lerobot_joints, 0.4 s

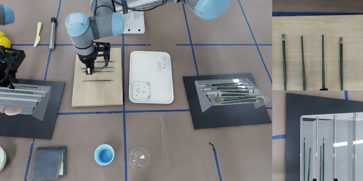R joints 48 -92 107 -63 108 -28, 482 -489 91, 26 -3 -96, 96 -10 26, 31. L joints -22 -161 -59 -94 -104 196, 401 -157 54, 1 0 -100, 100 0 1, 4. Camera 847 -13 808, -40 8 -91, 6 100 6
{"right_j1.pos": 47.7, "right_j2.pos": -91.9, "right_j3.pos": 106.6, "right_j4.pos": -62.6, "right_j5.pos": 107.9, "right_j6.pos": -28.2, "right_grip.pos": 36, "left_j1.pos": -22.2, "left_j2.pos": -161.2, "left_j3.pos": -58.8, "left_j4.pos": -94.1, "left_j5.pos": -104.5, "left_j6.pos": 196.0, "left_grip.pos": 4}

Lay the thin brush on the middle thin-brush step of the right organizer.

{"right_j1.pos": 50.6, "right_j2.pos": -85.1, "right_j3.pos": 105.2, "right_j4.pos": -68.8, "right_j5.pos": 117.9, "right_j6.pos": -17.4, "right_grip.pos": 36, "left_j1.pos": -22.3, "left_j2.pos": -161.2, "left_j3.pos": -58.9, "left_j4.pos": -94.2, "left_j5.pos": -104.5, "left_j6.pos": 196.0, "left_grip.pos": 0}
